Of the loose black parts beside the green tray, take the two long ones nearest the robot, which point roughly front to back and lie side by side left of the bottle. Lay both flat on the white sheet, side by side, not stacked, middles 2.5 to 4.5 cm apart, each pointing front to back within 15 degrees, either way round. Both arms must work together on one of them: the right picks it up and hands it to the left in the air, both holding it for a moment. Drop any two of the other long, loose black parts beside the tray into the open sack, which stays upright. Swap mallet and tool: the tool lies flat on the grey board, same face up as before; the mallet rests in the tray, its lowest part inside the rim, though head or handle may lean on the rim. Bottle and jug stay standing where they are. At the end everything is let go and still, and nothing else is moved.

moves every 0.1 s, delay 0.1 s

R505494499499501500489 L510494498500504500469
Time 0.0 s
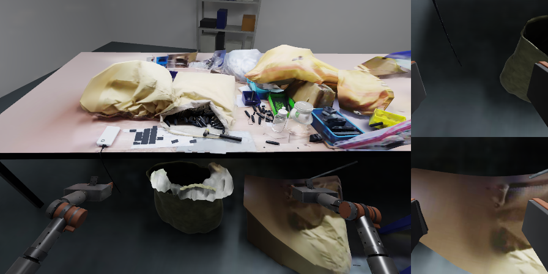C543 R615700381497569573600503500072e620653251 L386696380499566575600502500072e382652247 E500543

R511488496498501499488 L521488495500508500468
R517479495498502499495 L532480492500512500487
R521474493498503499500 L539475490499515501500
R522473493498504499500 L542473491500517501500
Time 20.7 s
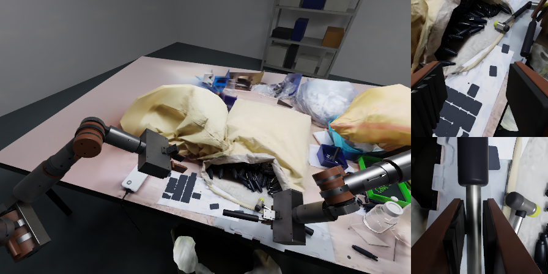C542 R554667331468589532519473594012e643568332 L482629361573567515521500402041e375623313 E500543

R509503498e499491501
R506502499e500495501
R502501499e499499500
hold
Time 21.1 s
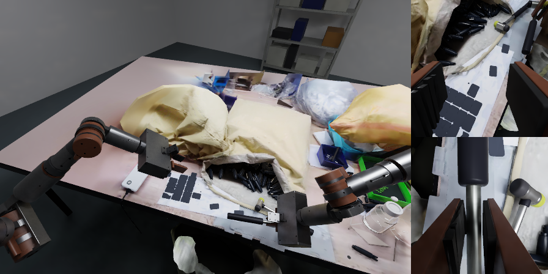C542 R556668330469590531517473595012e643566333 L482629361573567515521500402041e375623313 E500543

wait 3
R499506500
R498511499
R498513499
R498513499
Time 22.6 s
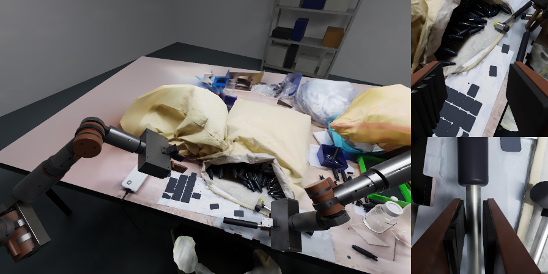C542 R553679331468589532517472595012e638573334 L482629361573567515521500402041e375623313 E500543

R500509500
R500508500
R500505500
R500504500
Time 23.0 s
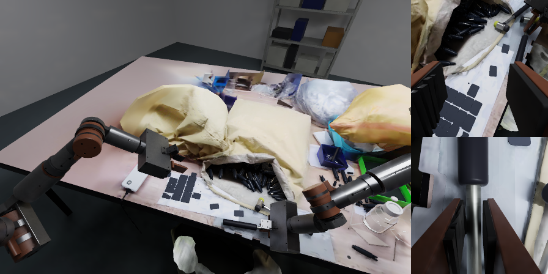C542 R553682331468589532517472595012e637576334 L482629361573567515521500402041e375623313 E500543

R500502500500499499514e496498502
R500501499500499499514e496497502
R500500500500500500506
hold
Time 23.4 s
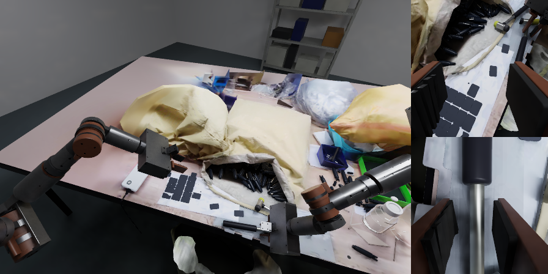C542 R554683330468590531516473595026e637574334 L482629361573567515521500402041e375623313 E500543

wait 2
R501484505500501500505
R502469509499502501505
R507465524496507503500
R512467536493512504500
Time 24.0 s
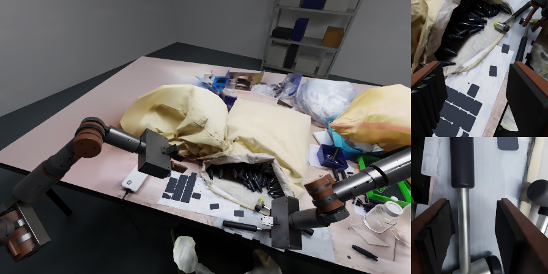C542 R555674333468590528521477595030e639568334 L482629361573567515521500402041e375623313 E500543

R509480527497508502500
R503493510
hold
hold
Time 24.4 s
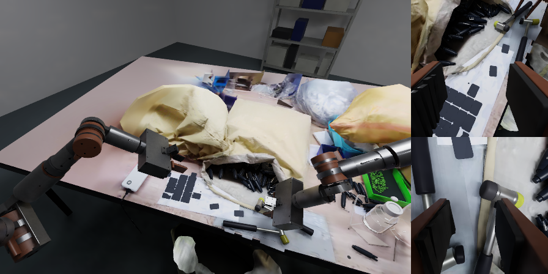C542 R557668342468590529528479594030e647562331 L482629361573567515521500402041e375623313 E500543

hold
R505504501496505501500e511508494
R519510507489516505500e536525478
R536513515485524508500e554532463
R538511514488521506500e544523466
R520505507494510502500e520509483
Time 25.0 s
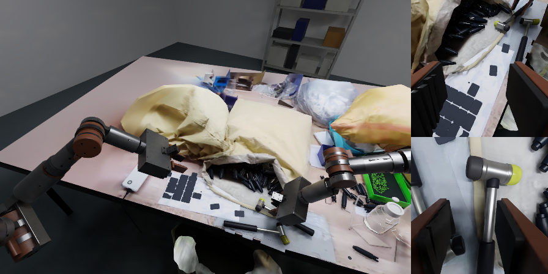C542 R568672346468592522553498585030e658568324 L482629361573567515521500402041e375623313 E500543

R505502501
hold
hold
hold
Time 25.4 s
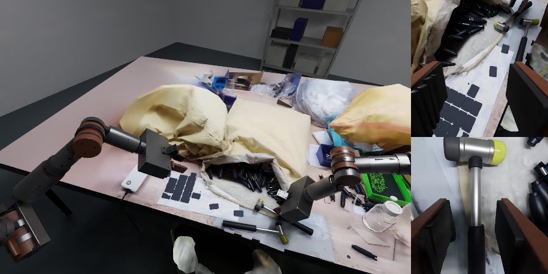C542 R569673346467592521554500584030e661571321 L482629361573567515521500402041e375623313 E500543

R497505501
R495510502
R495511502
R496510501
R497510501
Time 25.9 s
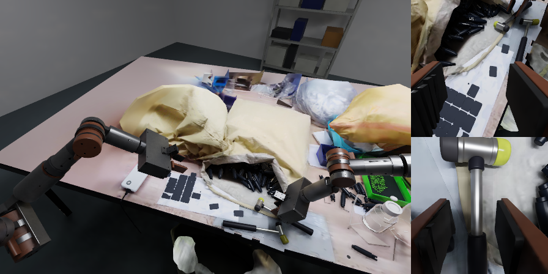C542 R567677347468592521554500584030e659573322 L482629361573567515521500402041e375623313 E500543

R498510501
R499510501
R500510499
R500509499
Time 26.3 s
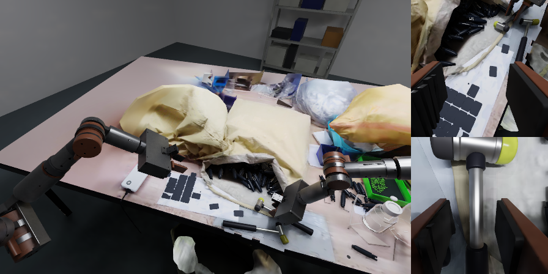C542 R566681347467592521554500584030e658575322 L482629361573567515521500402041e375623313 E500543

R501508499
R501506499
R500505500
R500503500500500500470
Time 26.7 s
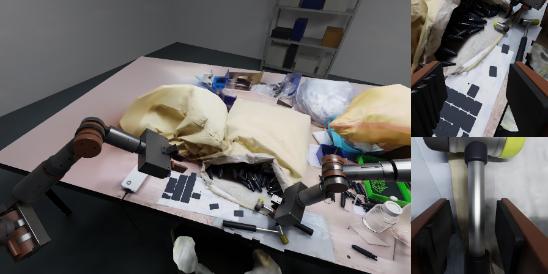C542 R566683347467592521554500584030e657577322 L482629361573567515521500402041e375623313 E500543

R500501500500500500470
R500500500500500500489
R500500500500500500490
R500500500500500500490
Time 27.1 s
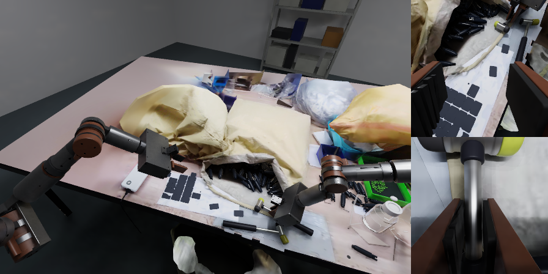C542 R567683347467592521554500584012e658576322 L482629361573567515521500402041e375623313 E500543

R503485501
R505469502
R515458502499508499490
R525454500498515497490
R530454499497516496490
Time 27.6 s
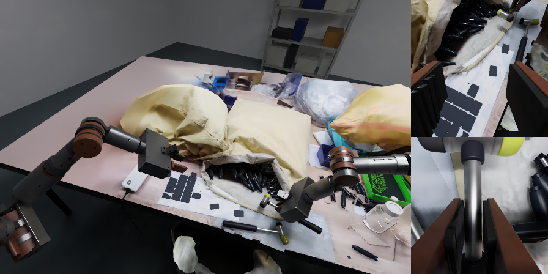C542 R573669346473594521563501578012e663568319 L482629361573567515521500402041e375623313 E500543

R531454498497517496490
R530456498497517497490
R528457499498515497490
R516475501499508498490
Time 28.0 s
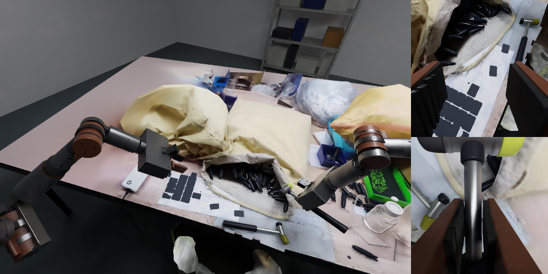C542 R587650345484596522581500559012e670558314 L482629361573567515521500402041e375623313 E500543

R503492502
hold
hold
hold
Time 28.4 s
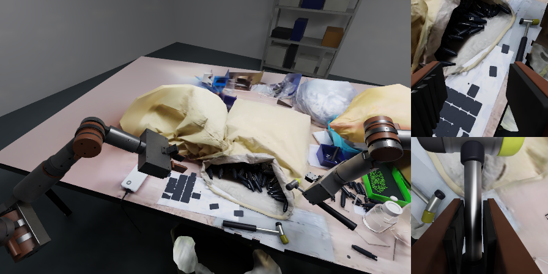C542 R588648345484596522581500559012e672556312 L482629361573567515521500402041e375623313 E500543

R501501505500502501490e501502499
R504503518501506502490e502507498
R511506536501512503490e502514497
R521509552501518504490e504519495
R536513562502523504490e505523492
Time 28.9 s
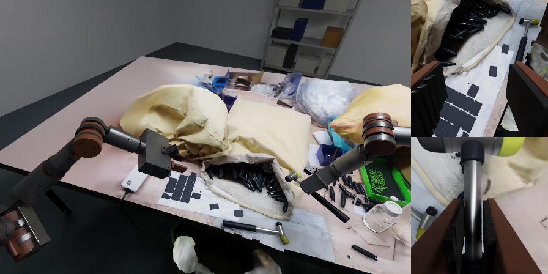C542 R593651363484595527591504540012e673563310 L482629361573567515521500402041e375623313 E500543

R553518566502527504490e507526490
R573523565501530503490e508526487
R593526558501533501490e508525485
R610527545501534500490e509523483
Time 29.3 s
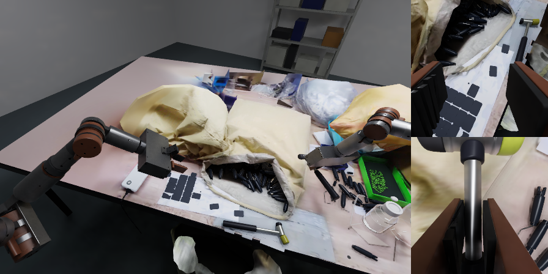C542 R620658388493594534600507502012e675571306 L482629361573567515521500402041e375623313 E500543

R621528530501533499490e510520481
R625526513500532497490e509517482
R621522498499530496490e508514483
R610517488500526496490e508510485
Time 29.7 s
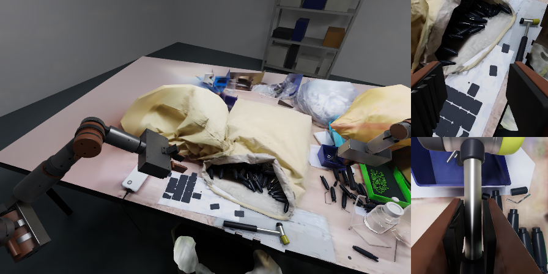C542 R671668397512593534590504456012e679579299 L482629361573567515521500402041e375623313 E500543

R592512482500521497490e507507487
R568507482500515497490e505504490
R540504487500509498490e503502494
R515502494500503499490e501501498
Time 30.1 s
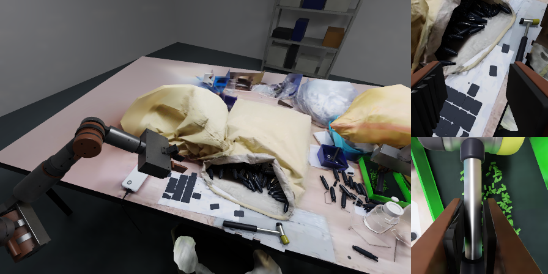C542 R702673389524593529577500436012e681581295 L482629361573567515521500402041e375623313 E500543

R503501499
hold
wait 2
R502501505
R504504509
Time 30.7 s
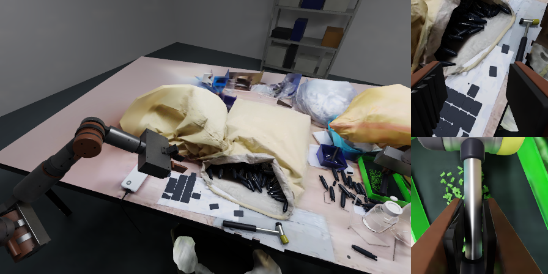C542 R703673390525592529577500436012e681582295 L482629361573567515521500402041e375623313 E500543

R504505511
R505505511
R505505511
R504505511
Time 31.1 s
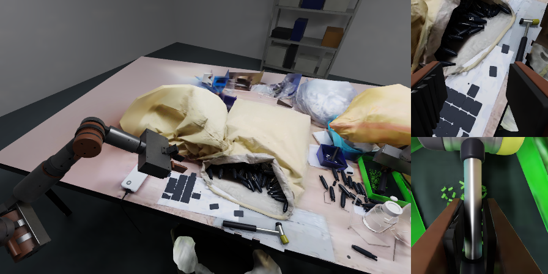C542 R705675395525592529577500436012e677585299 L482629361573567515521500402041e375623313 E500543

R503505510
R503506509
R503507506
R501508505
